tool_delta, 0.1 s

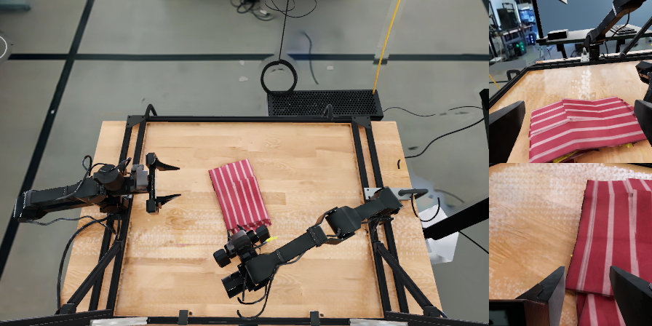R -37 974 193, -41 46 79, 87 -4 48, 32. L -214 846 319, 99 8 12, 11 13 -99, 80. Camera 1033, 0 91 41, 100 0 0

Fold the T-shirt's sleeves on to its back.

R501499505500500500499
